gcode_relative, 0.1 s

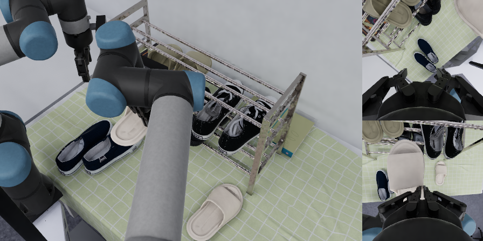R 298 14 362, 12 -11 -99, 0 -99 11, 7. L 329 291 364, -2 0 -100, -69 -73 1, 85. Camera -90 -412 1065, 49 40 -78, 63 -78 0

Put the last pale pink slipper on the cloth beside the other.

T1 G91 G1 X-24.8 Y-7.8 Z-14.8 A0.0 B-0.2 C0.2 S0.0
